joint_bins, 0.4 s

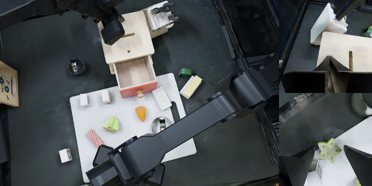R joints 23 145 126 -58 -8 -41, -177 41 34, -20 17 -96, 52 85 5, 63. L joints 26 131 114 -38 16 18, 257 -48 123, 4 -61 -79, -99 -12 4, 0. Camera -119 -11 704, 23 -6 -97, -25 -97 0

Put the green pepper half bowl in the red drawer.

129 128 128 128 129 128 171 128 128 128 128 128 128 0
